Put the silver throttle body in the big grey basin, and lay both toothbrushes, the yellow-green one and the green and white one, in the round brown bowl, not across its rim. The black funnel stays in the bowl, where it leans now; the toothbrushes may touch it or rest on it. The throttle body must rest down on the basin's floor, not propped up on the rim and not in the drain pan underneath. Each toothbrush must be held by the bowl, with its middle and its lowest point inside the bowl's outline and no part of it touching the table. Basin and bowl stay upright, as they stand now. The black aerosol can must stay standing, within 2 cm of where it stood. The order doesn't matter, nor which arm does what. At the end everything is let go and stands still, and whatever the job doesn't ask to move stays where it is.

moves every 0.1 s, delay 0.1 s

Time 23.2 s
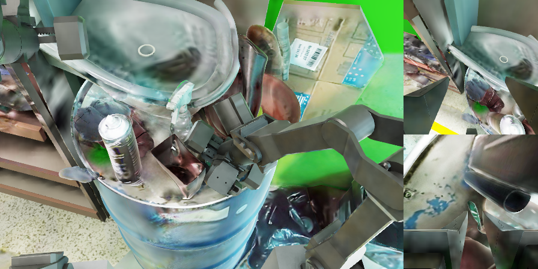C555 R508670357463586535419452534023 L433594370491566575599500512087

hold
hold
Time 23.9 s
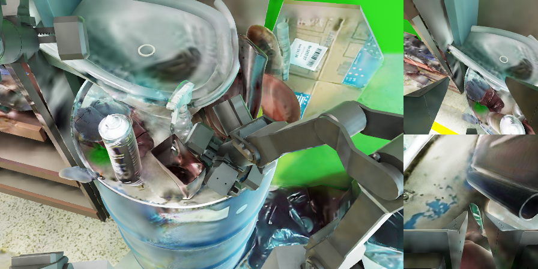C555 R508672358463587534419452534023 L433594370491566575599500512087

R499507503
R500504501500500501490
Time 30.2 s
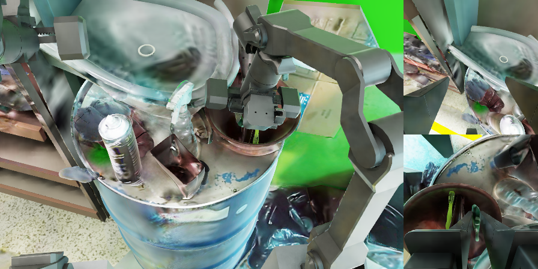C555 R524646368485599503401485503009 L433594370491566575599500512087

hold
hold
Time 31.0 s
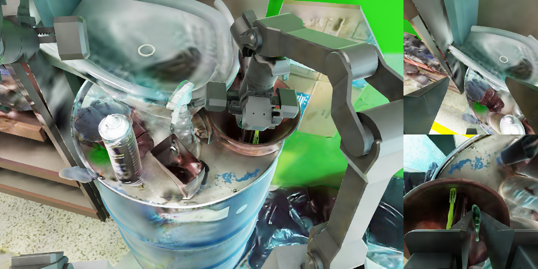C555 R524652370489599502401489502009 L433594370491566575599500512087

R500536502
R500528501
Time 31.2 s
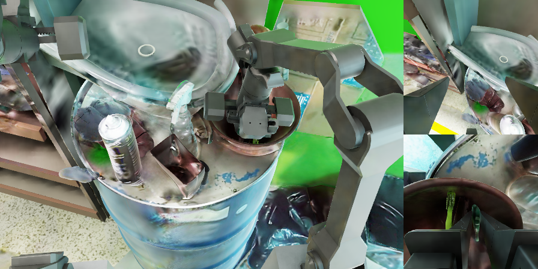C555 R524660370489599502401489502009 L433594370491566575599500512087

R499514501
R500505500
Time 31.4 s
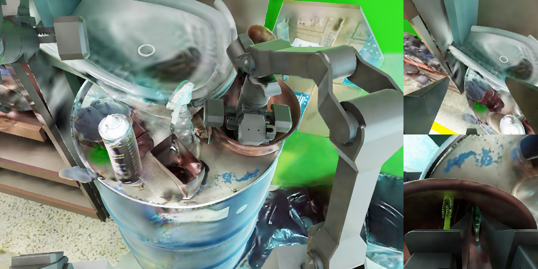C555 R524665371489599502401489502009 L433594370491566575599500512087

hold
hold
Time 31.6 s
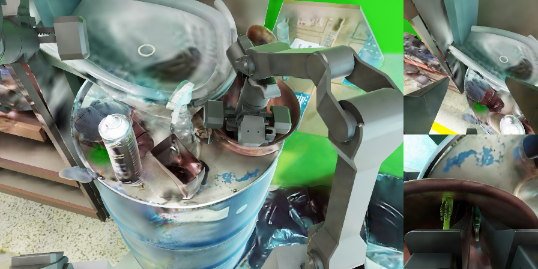C555 R524665370490599502401489502009 L433594370491566575599500512087

hold
R500500501500500500514
R500500501500500500510
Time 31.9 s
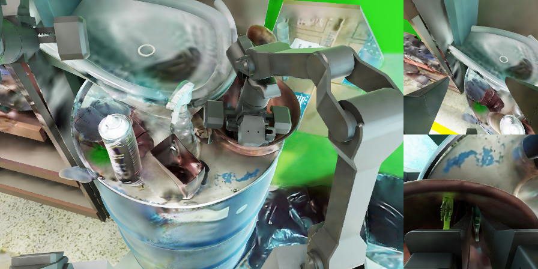C555 R524665370490599502401490502010 L433594370491566575599500512087

R500499501500500500509
R499500499500500500495
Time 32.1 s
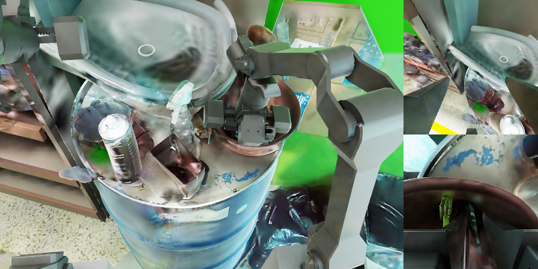C555 R524665371489599502401489503020 L433594370491566575599500512087

hold
hold
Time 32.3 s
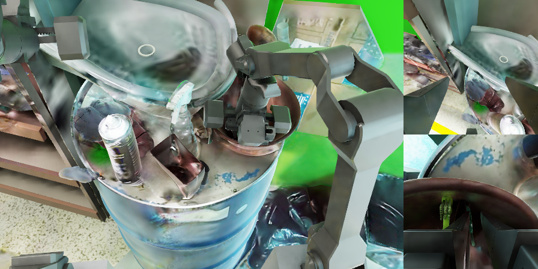C555 R524665371489599502401489503017 L433594370491566575599500512087

hold
R500491500
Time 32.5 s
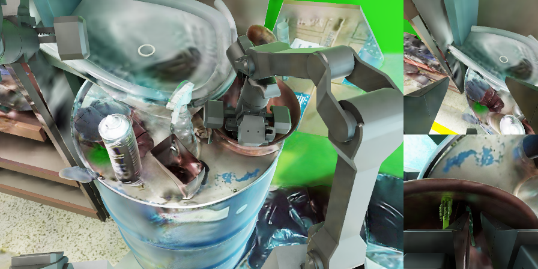C555 R524665371489599502401489503017 L433594370491566575599500512087

R500482500
R499471498500500500506
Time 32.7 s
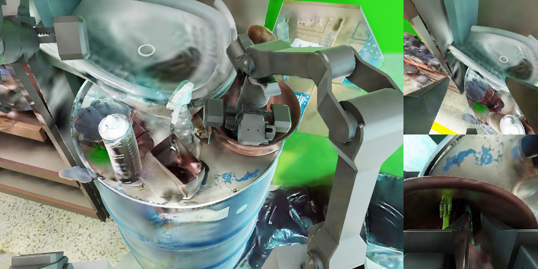C555 R524663371489599502401489502017 L433594370491566575599500512087

R500466496500501500506
R503462491502503500514
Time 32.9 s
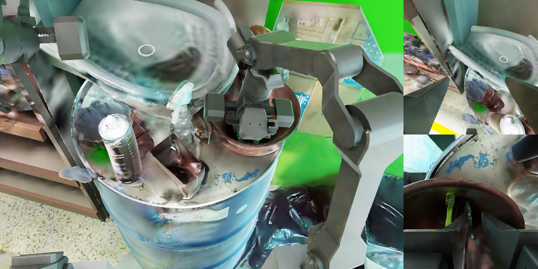C555 R524657370490599502401490503022 L433594370491566575599500512087

R507461485504505499511
R511461477506508499521
